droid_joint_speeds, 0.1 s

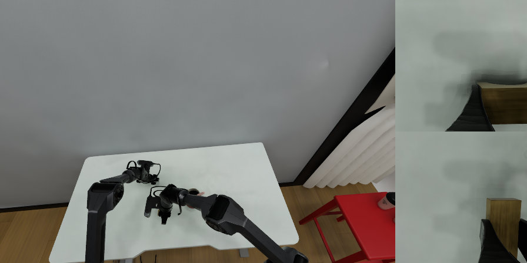R joints 51 151 -111 9 44 -38, 287 138 70, 2 25 -97, 100 -9 -1, 27. L joints -7 147 -91 3 20 3, 495 235 21, 33 -8 -94, -23 -97 0, 58. Camera -45 -29 1039, 65 -3 -76, -8 -100 -3

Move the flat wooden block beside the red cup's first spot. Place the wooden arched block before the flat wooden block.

[-0.35, -0.65, 1.16, 0.27, -0.17, -0.77, 0.85, 0.00, 0.00, 0.00, 0.00, 0.00, 0.00, 0.54]
